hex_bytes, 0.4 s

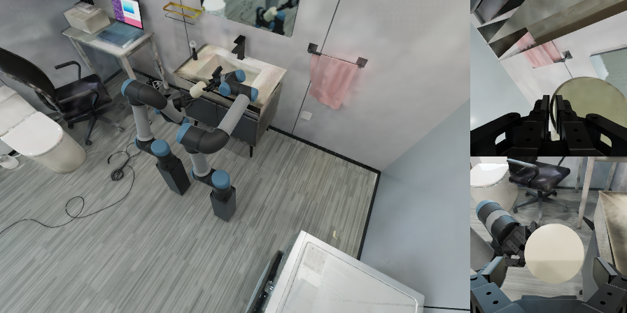R -191 1002 1198, -78 52 34, 40 0 92, 85. L -298 1138 1215, 96 -14 24, -28 -50 82, 7. Camera 1674, 0 85 53, 100 0 0

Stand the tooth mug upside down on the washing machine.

7FE8037F4800800800014800800800800800800FE9
